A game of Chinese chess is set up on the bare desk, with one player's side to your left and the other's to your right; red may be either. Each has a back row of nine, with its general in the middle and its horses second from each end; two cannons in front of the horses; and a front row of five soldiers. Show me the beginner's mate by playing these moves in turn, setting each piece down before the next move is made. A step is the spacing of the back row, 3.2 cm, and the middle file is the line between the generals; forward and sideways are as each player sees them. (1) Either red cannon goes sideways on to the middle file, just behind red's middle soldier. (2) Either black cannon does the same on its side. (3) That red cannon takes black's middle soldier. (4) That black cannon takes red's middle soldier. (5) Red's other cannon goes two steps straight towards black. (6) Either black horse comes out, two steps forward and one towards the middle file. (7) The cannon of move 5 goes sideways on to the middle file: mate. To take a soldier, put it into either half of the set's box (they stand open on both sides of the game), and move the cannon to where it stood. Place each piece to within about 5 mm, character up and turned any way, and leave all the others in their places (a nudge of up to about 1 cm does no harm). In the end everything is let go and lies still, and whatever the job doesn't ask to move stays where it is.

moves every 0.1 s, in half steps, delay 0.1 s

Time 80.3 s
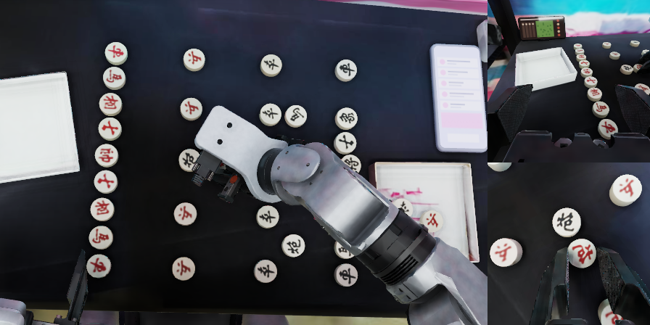C577 R514677290450583526549502587025e564628247 L469655264516528595599500483082e456623178

R498496503
R498496503
R499496502
hold
hold
hold
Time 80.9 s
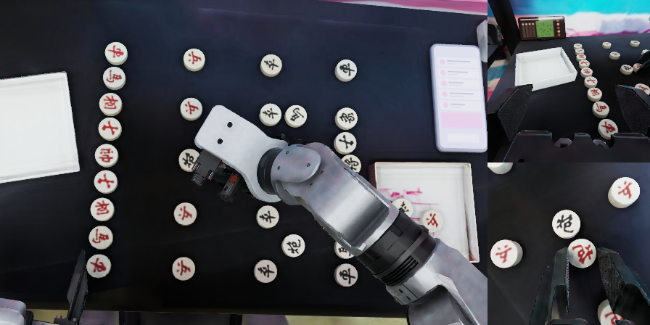C577 R513676290450582527549501587025e564628246 L469655264516528595599500483082e456623178

hold
R500500500500500500514
R502498501500500500511
R500478500500500500506
R500458500
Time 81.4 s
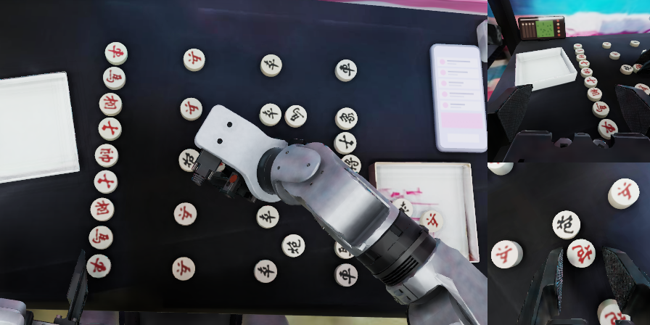C577 R513675290450582527549501587035e565628246 L469655264516528595599500483082e456623178

R505448496499500502505
R510448492499500504505
R523450484503500509516
R532448478508500517514
R537438474510498521514
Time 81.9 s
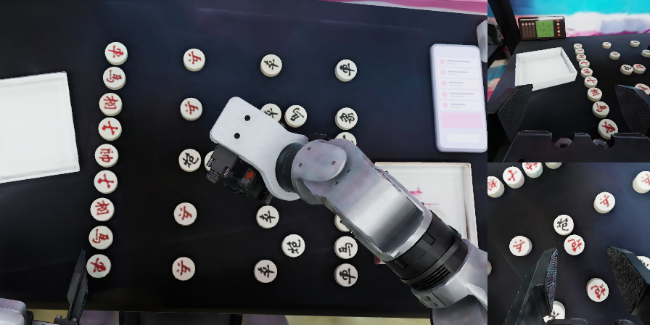C577 R519665288448580530550500587052e570624244 L469655264516528595599500483082e456623178

R531422475512498522507
R518432483509498518500
R511450488507498514500
R503474495503498509500
R501488498
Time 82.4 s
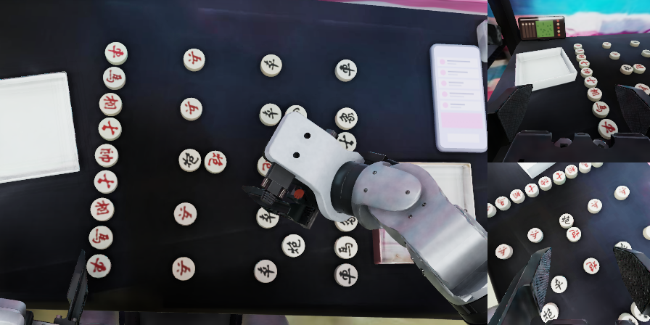C577 R524654285439572534549500587059e578619236 L469655264516528595599500483082e456623178

R498496499
hold
hold
hold
hold
hold
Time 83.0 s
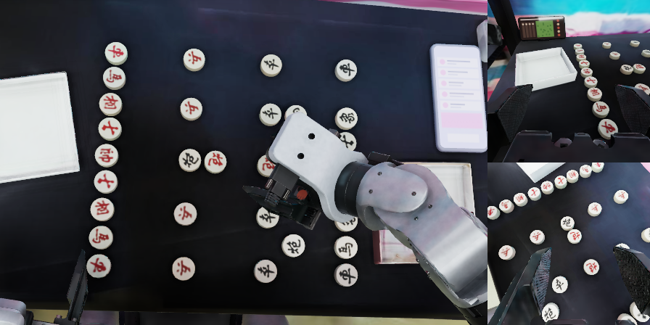C577 R524653284438571534549501587059e579619235 L469655264516528595599500483082e456623178

hold
hold
hold
hold
hold
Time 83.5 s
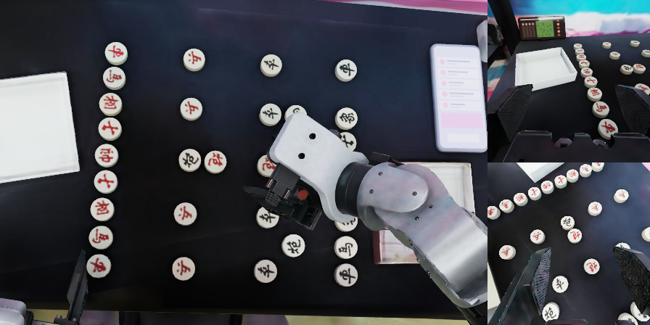C577 R524653284438571534549501587059e579619235 L469655264516528595599500483082e456623178

hold
hold
hold
hold
hold
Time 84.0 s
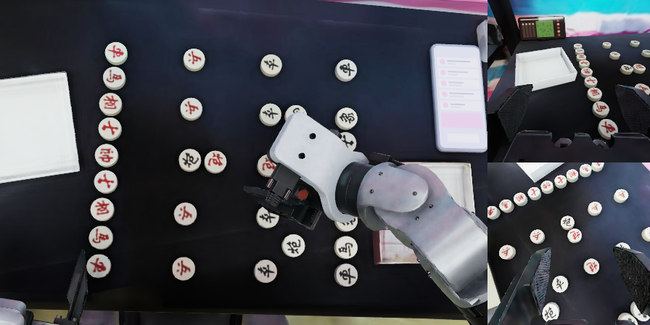C577 R524653284438571534549501587059e579619235 L469655264516528595599500483082e456623178

hold
hold
hold
hold
hold
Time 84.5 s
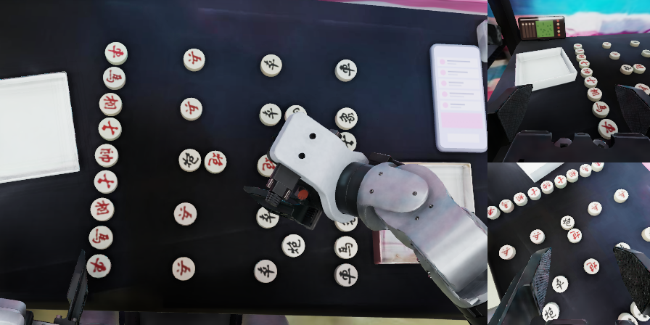C577 R524653284438571534549501587059e579619235 L469655264516528595599500483082e456623178

done
